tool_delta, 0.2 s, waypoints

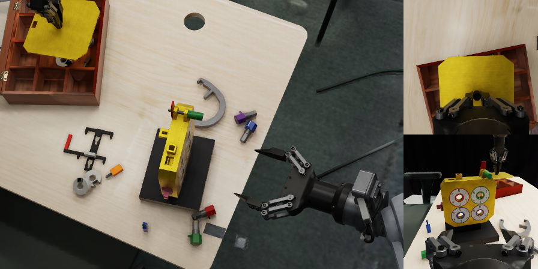R 81 898 304, -84 36 41, 44 0 90, 90. L -289 900 623, 0 100 -1, -18 -1 -98, 14. Camera 1015, 0 92 39, 100 0 0

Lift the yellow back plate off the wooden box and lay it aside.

L513502494500500500486
